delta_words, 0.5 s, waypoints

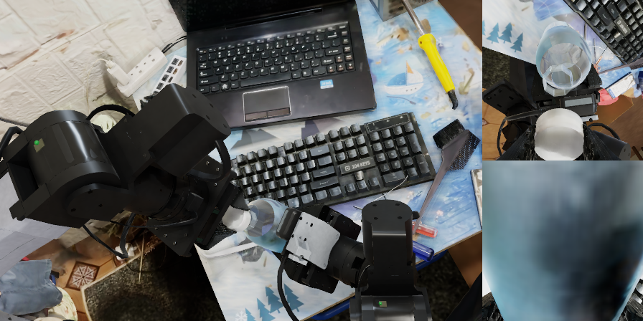R -97 744 216, -77 40 50, 47 -18 86, 64. L -141 575 192, 33 94 7, 57 -25 78, 31. Camera 1434, -20 89 41, 98 22 0

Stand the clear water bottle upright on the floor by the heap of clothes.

R left 5 up 2 near 8 ccw 2 tipleft 1 close 14 L left 11 down 7 near 2 tipnear 1 ccw 2 tipleft 4 close 15
